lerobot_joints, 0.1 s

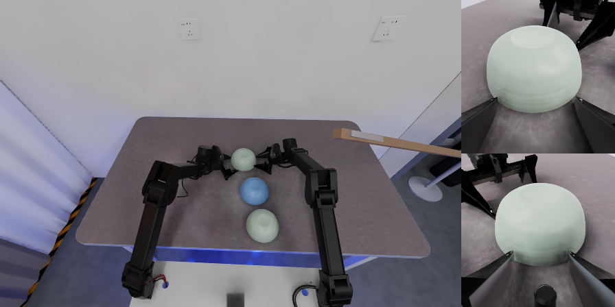R joints 6 153 124 -30 -61 -55, 560 -96 17, 15 89 -43, 98 -18 -2, 61. L joints -17 140 92 14 41 27, 540 30 10, 41 -80 -44, -89 -45 -2, 88. Camera -63 8 800, 65 3 -76, 5 -100 0
{"right_j1.pos": 6.1, "right_j2.pos": 152.8, "right_j3.pos": 124.3, "right_j4.pos": -29.6, "right_j5.pos": -61.0, "right_j6.pos": -55.3, "right_grip.pos": 69, "left_j1.pos": -16.5, "left_j2.pos": 140.2, "left_j3.pos": 92.2, "left_j4.pos": 13.6, "left_j5.pos": 40.6, "left_j6.pos": 26.7, "left_grip.pos": 99}

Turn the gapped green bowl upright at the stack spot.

{"right_j1.pos": 7.5, "right_j2.pos": 153.4, "right_j3.pos": 125.3, "right_j4.pos": -29.5, "right_j5.pos": -60.4, "right_j6.pos": -54.9, "right_grip.pos": 69, "left_j1.pos": -18.1, "left_j2.pos": 139.5, "left_j3.pos": 91.7, "left_j4.pos": 13.2, "left_j5.pos": 42.4, "left_j6.pos": 33.2, "left_grip.pos": 100}
